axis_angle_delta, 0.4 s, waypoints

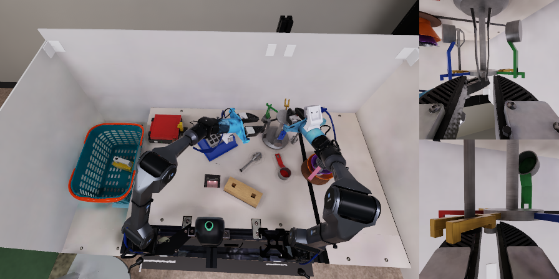R 485 -294 350, 92 23 -31, -24 97 0, 20. L 432 -145 328, 33 -88 -33, 94 35 2, 33. Camera -89 29 1077, 50 3 -86, 4 -100 -1

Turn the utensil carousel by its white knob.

right position: 0.0 0.2 0.0; rotation: 0.17 0.97 0.19 0.3; gripper: 1.1
left position: 0.0 0.0 0.0; rotation: -0.65 -0.76 0.00 0.1; gripper: 3.4
